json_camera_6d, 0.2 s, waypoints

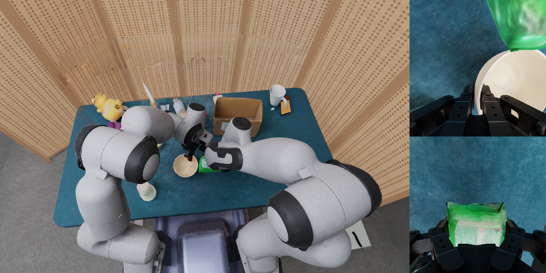R 81 122 1081, -15 52 84, 10 86 -51, 68. L -72 107 1174, -12 70 70, -40 61 -68, 7. Camera 1120, -2 -50 -86
{"right": {"position": [0.081, 0.122, 1.081], "rotation": [0.984, -0.003, 0.179, 0.095, 0.856, -0.508], "gripper": 0.068}, "left": {"position": [-0.072, 0.107, 1.174], "rotation": [0.910, 0.363, -0.202, -0.397, 0.615, -0.682], "gripper": 0.007}}

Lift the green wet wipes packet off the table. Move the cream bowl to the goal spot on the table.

{"right": {"position": [0.082, 0.117, 1.076], "rotation": [0.984, 0.011, 0.175, 0.079, 0.861, -0.502], "gripper": 0.027}, "left": {"position": [-0.061, 0.103, 1.182], "rotation": [0.912, 0.345, -0.221, -0.397, 0.611, -0.685], "gripper": 0.003}}
